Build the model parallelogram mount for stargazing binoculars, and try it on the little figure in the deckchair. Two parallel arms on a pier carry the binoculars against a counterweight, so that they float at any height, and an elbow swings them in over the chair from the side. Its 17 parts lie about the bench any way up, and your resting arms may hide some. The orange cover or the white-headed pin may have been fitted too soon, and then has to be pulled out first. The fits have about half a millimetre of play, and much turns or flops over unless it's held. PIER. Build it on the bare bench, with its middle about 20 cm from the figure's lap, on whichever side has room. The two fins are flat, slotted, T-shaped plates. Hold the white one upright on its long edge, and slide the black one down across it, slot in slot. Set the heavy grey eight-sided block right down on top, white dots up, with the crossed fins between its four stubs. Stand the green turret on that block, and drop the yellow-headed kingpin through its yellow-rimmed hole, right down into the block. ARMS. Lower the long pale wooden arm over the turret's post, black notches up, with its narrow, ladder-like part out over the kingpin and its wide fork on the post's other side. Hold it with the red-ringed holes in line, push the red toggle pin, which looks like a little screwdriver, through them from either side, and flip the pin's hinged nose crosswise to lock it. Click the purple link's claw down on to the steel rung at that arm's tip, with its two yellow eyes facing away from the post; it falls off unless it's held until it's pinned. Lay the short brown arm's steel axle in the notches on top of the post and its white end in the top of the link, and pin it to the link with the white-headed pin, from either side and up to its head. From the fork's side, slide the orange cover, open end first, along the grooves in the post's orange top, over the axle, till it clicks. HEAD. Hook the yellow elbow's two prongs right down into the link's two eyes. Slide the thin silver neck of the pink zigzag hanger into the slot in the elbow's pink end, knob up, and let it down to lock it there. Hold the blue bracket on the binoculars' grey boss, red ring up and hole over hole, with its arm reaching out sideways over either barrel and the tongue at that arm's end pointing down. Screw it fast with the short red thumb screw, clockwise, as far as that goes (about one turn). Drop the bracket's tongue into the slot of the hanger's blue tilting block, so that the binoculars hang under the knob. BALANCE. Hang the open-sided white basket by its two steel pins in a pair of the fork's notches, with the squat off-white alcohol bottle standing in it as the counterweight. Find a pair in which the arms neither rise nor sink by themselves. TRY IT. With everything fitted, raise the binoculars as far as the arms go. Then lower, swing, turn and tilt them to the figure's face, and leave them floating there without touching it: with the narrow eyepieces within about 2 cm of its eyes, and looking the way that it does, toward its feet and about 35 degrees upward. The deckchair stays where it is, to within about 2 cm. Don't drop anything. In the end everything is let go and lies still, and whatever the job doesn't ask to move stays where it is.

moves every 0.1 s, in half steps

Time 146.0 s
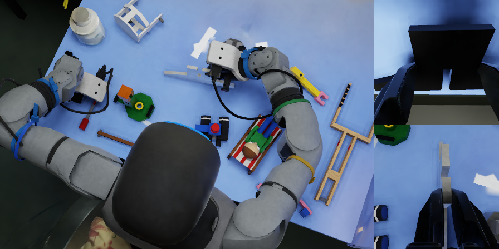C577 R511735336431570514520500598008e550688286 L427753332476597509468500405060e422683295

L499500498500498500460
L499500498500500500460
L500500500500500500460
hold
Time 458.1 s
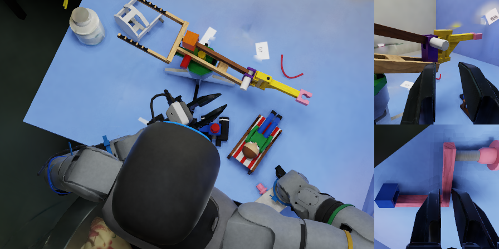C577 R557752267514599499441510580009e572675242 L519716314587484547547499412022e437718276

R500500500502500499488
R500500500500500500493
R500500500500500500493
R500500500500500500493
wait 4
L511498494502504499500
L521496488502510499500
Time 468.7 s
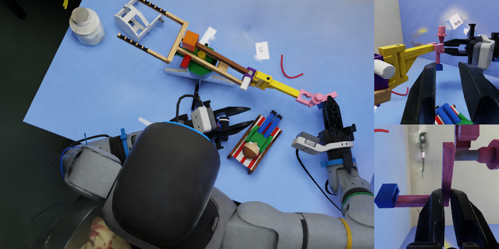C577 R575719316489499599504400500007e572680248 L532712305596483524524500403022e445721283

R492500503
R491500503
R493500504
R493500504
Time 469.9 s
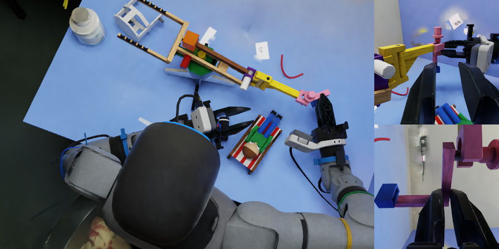C577 R571719317489499599503400500007e572680248 L532712305596483524524500403022e445721283

R494496506
R494496506
R496496506
R495498504
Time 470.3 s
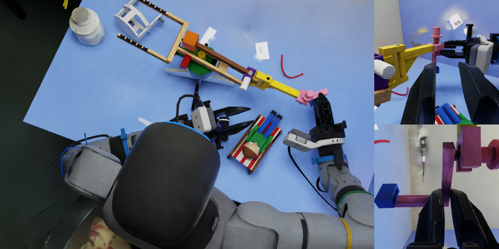C577 R571719317489499599503400500007e572680248 L532712305596483524524500403022e445721283

R497496503
R499498503
R499496503
R501496504
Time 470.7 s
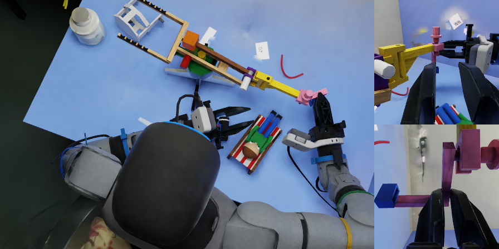C577 R570719318489499599503400500007e572680248 L532712305596483524524500403022e445721283

hold
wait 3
R500502500
R500506500501502502493
R500508500
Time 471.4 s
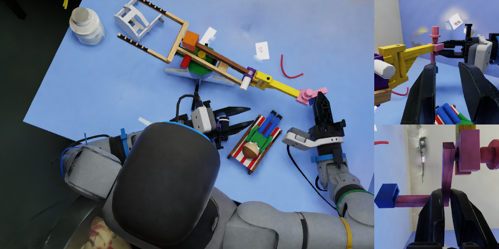C577 R570719318489499599504400499007e572681248 L532712305596483524524500403022e445721283

R500510500
R499510498
R499510498
R499510498
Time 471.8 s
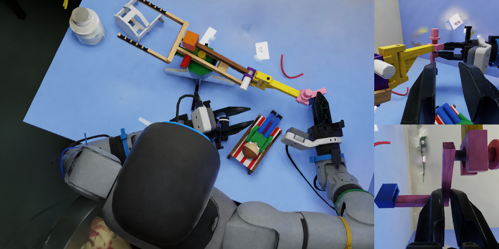C577 R570720318490498599504400499007e572682249 L532712305596483524524500403022e445721283

R499510498
R499512498
R499512498
R497514497
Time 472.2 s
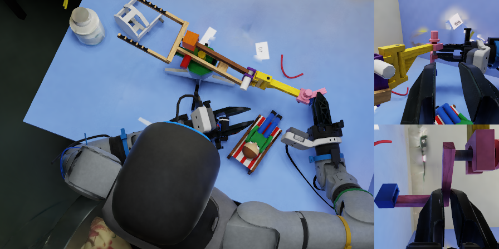C577 R570721318490498599504400499007e572683249 L532712305596483524524500403022e445721283

R497512497
R497510497
R497508497
R497506497
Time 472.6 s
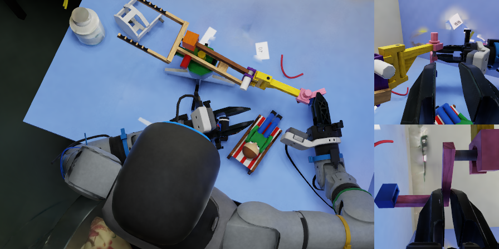C577 R570722318490498599505400499007e572683250 L532712305596483524524500403022e445721283

R497506497
R497504497
R499504498
hold
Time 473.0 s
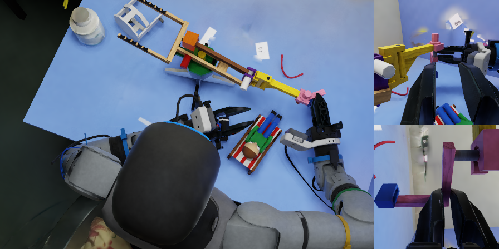C577 R570722318490498599505400499007e572684250 L532712305596483524524500403022e445721283

hold
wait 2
R499500503
R499500504500496500493
R501500508
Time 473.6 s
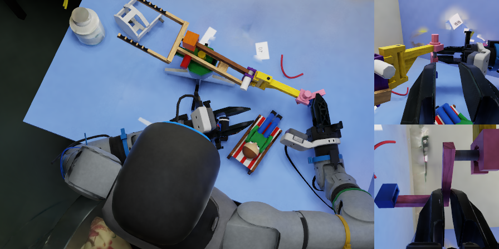C577 R570722318489498599505400499007e572684250 L532712305596483524524500403022e445721283

R501500508500494500493
R501498510500494500493
R501498510499494498493
R501498510499494498493
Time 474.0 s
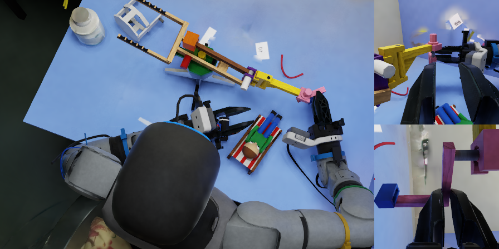C577 R571722320486498599505400499007e572684251 L532712305596483524524500403022e445721283

R501500510
R501500508500494500493
R501500510
R499498511500494500493
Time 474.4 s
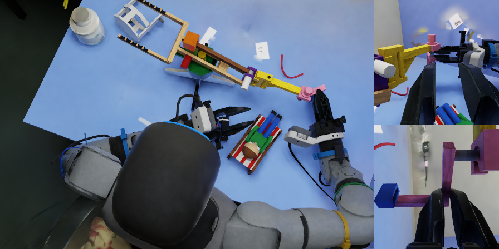C577 R571722321484498599504400499007e571685252 L532712305596483524524500403022e445721283

R499498511502494499493
R499498511500494500493
R499498511500494500493
R499498511500494500493
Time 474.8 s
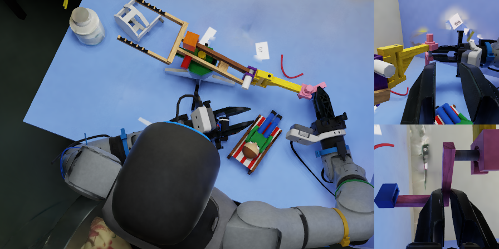C577 R571722322481498598504400499007e571686254 L532712305596483524524500403022e445721283

R499498511500494500493
R499498511500494500493
R498498511500494500493
R498498511502494499493
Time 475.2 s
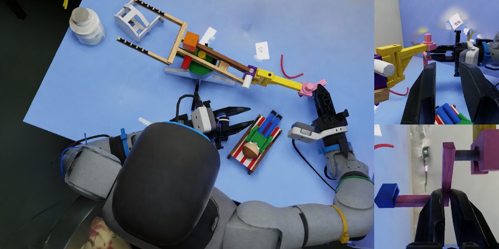C577 R571722324478498598504400499007e570687255 L532712305596483524524500403022e445721283

R497498510502494499493
R497498510500494500493
R496498512500492500493
R496498512500492500493
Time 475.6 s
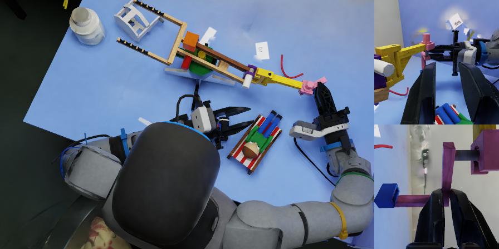C577 R572722325475498597504400499007e570688257 L532712305596483524524500403022e445721283

R496498512500494500493
R495498510500494500493
R496498512500494500493
R494500513501492502493
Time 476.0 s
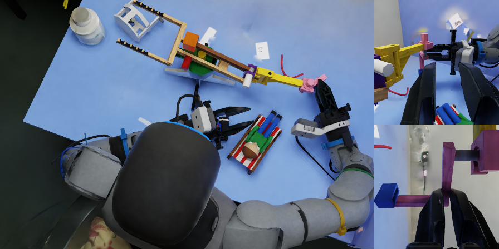C577 R572722326473497596503400498007e569689259 L532712305596483524524500403022e445721283

R493500511499492503493
R493500511498492501493
R495498510500492500493
R495498510500494500493
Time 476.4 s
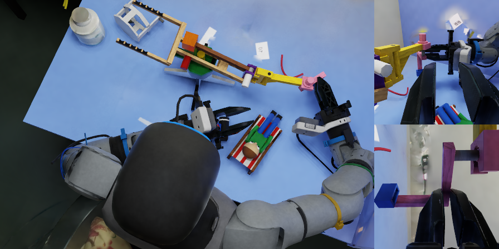C577 R571722328469497595504400498007e567691262 L532712305596483524524500403022e445721283

R495498510500494500493
R496498512500494500493
R495498510
R500500500500500500493
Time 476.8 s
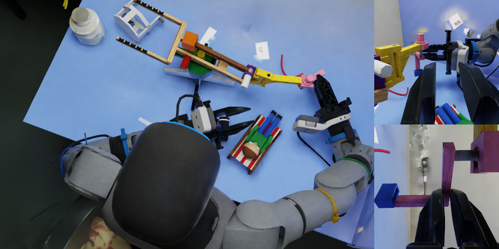C577 R571722329467497594504400498007e565693265 L532712305596483524524500403022e445721283

R500500500
hold
R499500504
R499500504
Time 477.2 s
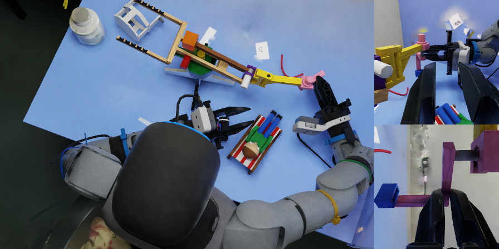C577 R571723328467497594504400498007e566693264 L532712305596483524524500403022e445721283

R499498504
R499498504
hold
hold
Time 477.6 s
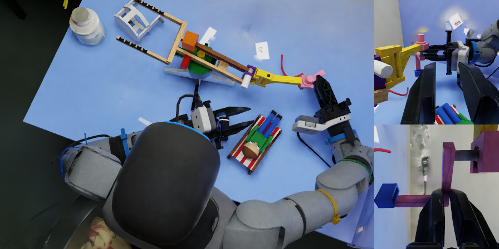C577 R571722329468497595504400498007e565693264 L532712305596483524524500403022e445721283

hold
hold
hold
R500500500500498500514
R500500500500498500514
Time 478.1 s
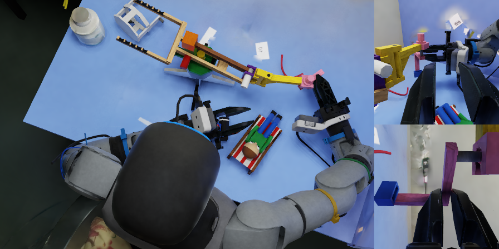C577 R570723329467497594505400499014e565693265 L532712305596483524524500403022e445721283

R502500499500500500511
R508496497
hold
R504498499
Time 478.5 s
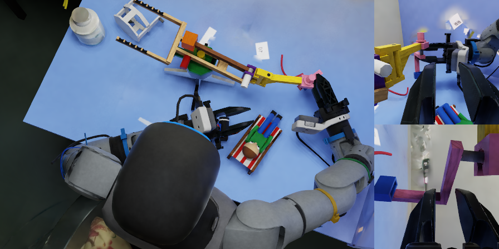C577 R571723329467497594504400499020e565693265 L532712305596483524524500403022e445721283

hold
hold
hold
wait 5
R501500491 L494502502498502507540
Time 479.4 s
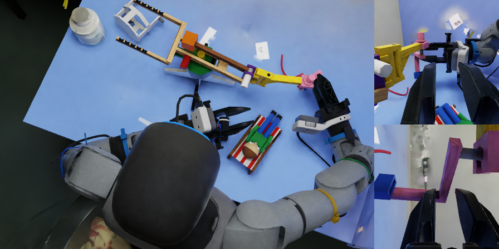C577 R571723329467497594504400499020e565693264 L532712304596483524524500403029e445720283

R505500484 L490504501498504513540
R507502477 L480506503498506526536
R502504474 L473508503497508535517
R504506467 L465514503496510544506
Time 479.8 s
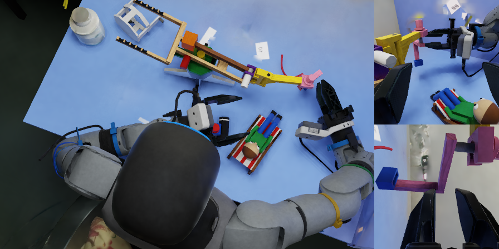C577 R573722325468497595505400498020e567692262 L529714305598499519519503402070e440717287

R505504465 L463516504493510549500
R502504470 L457522504493510555500
R500504475 L453528504494512561500
R497504486 L448542503493512566500
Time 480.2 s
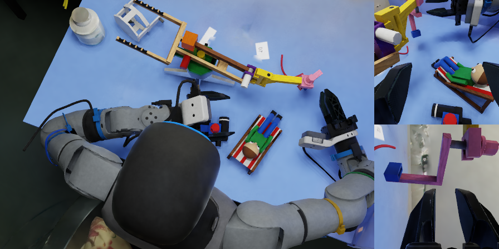C577 R574722320468496595505400498020e568691259 L522717306594532512511505401071e437709296

R496506493 L446552504492512568500
R497506497 L444566504490512569500
R497506497 L442572505492512568500
R495506498 L444574509492510564500
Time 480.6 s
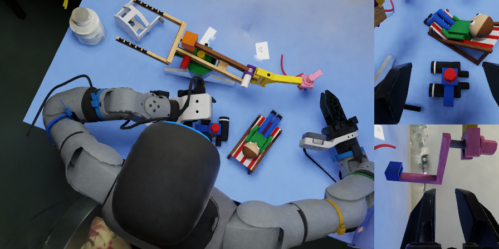C577 R574722319468496595504400498020e568691259 L513726306576565503500504400071e439702305

R495506498 L446574508493508560500
R496504499 L454562507494506551500
L464550506493504542500e520474527
L473534507495502529500e512472521
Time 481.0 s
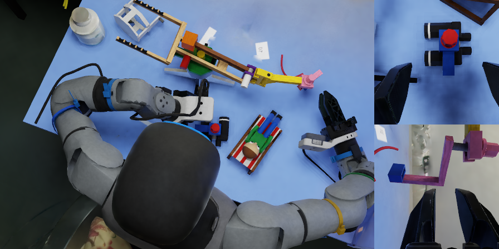C577 R574723319467497594504400498020e568691259 L507735306555583497493501400071e444699310

L477528506496500520500
L489516504497498510500
L497504510
L500498513
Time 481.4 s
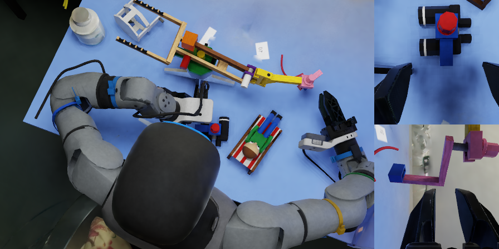C577 R574723319467497594504400498020e568691259 L505738305550587495492498400071e444697311

L500498513
L499498511
L499496511
L501496510
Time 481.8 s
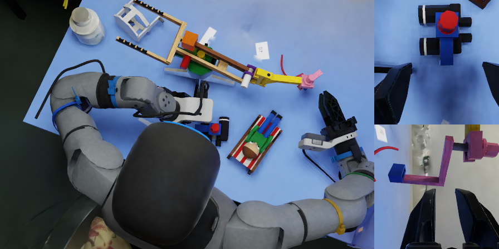C577 R574723319467497594504400499020e568691259 L505738306549587495492498400071e444697311

L501496508
L500498506
hold
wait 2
L504508501
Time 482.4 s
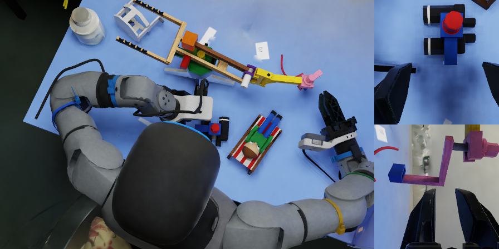C577 R574723319467497594504400499020e568691259 L505738307550587496493499400071e444697311

L508516499
L515532499
L517544494500500500500
L516548497
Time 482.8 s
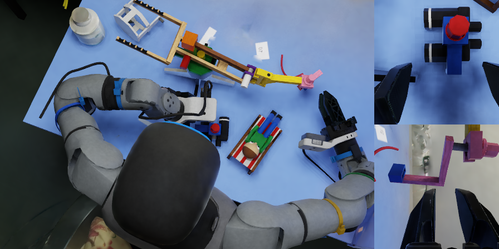C577 R574723319467497594504400499020e568691259 L507743307550586496494499400071e446699311

L513544495
L511538496
L511532494
L506526494
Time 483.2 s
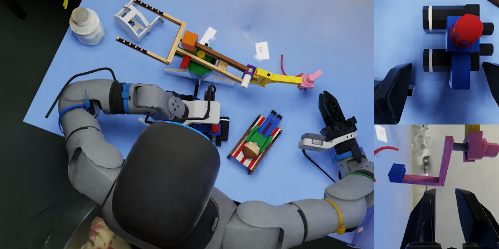C577 R574723319467497594504400499020e568691259 L510748307550586497494500400071e447702310

L504520494
L502514493
L502508493
L499506492
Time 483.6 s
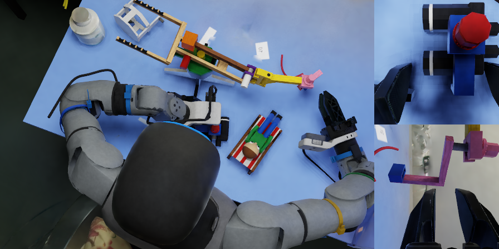C577 R574723319467497594504400499020e568691259 L510750307550586497494500400071e448703309

L499504492
L499504492
L499504492
L500504494
L499502496
hold
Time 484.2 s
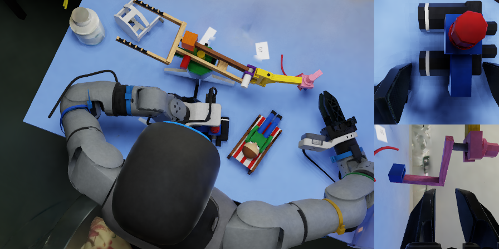C577 R574723319467497594504400499020e568691259 L510750306550586496494500400071e448703309

hold
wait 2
L500500500500500500460
L500500500500500500460
L500500500500500500460
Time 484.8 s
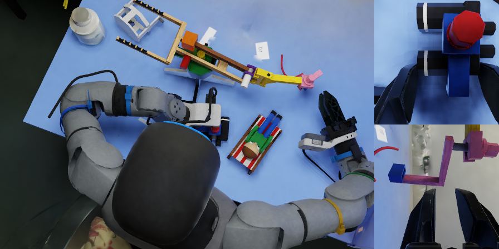C577 R574723319467497594504400499020e568691259 L510750306550586496493499400056e448703309

L500500500500500500460
L500500500500500500460
L500500500500500500460
hold
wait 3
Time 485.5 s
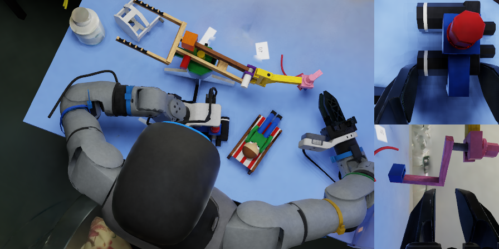C577 R574723319467497594504400499020e569690258 L510750306550586496493499400056e448703309

R497488499499498498524 L500490500
R495474498499498496524 L500480500
R489448498496498495514 L500468500
R483428500496496495500 L503460503
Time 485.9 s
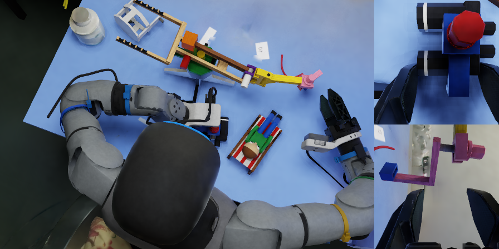C577 R574717318466501594501400501044e571683254 L509748306549587496493499400056e448702310

R477400500496496493500 L504450507506504494490
R470390500494494494500 L505442509509510490490
R465384497491492492500 L509428514521522482490
R457390498489490491500 L510418516528532478490
